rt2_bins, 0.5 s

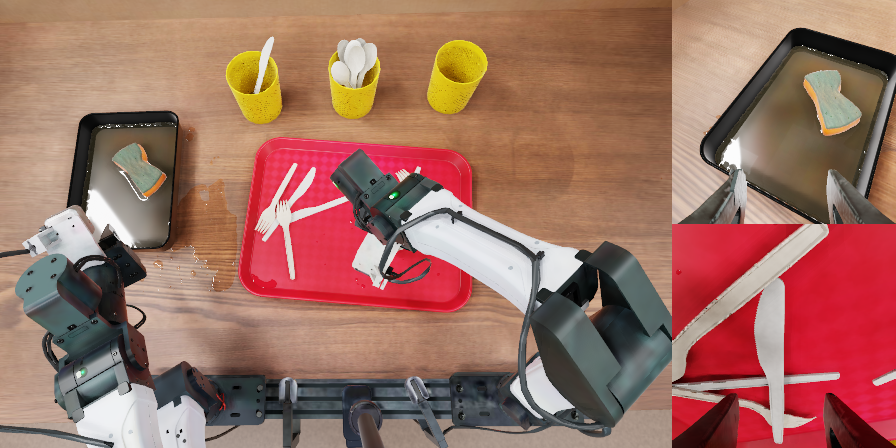R 286 -67 56, 31 -11 -95, 43 90 3, 42. L 232 377 162, 76 40 -52, 47 -88 0, 41. Camera 55 30 790, 29 0 -96, -2 -100 -1

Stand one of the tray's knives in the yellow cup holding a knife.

0 129 127 112 128 129 127 145 128 128 128 128 128 128 145
